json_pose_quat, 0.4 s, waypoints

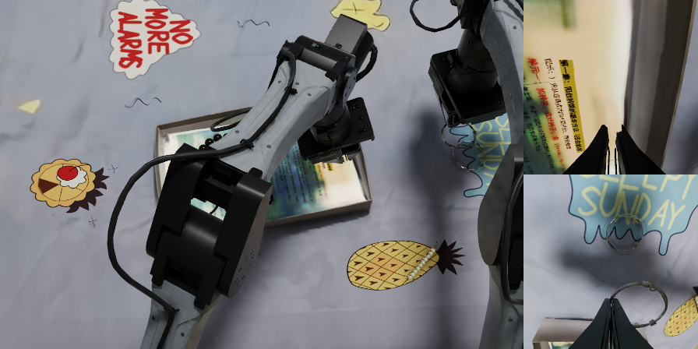R 416 -221 363, -5 0 -100, -97 -24 5, 3. L 407 -75 284, -1 -25 -97, 16 -96 24, 8. Camera 0 18 1122, 41 3 -91, -3 -100 -5
{"right": {"position": [0.416, -0.221, 0.363], "rotation": [0.015, 0.788, -0.615, -0.021], "gripper": 0.003}, "left": {"position": [0.407, -0.075, 0.284], "rotation": [0.123, 0.989, 0.078, -0.014], "gripper": 0.008}}

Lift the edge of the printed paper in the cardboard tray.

{"right": {"position": [0.416, -0.222, 0.363], "rotation": [0.017, 0.787, -0.616, -0.019], "gripper": 0.000}, "left": {"position": [0.405, -0.072, 0.326], "rotation": [0.170, 0.983, 0.065, -0.019], "gripper": 0.003}}
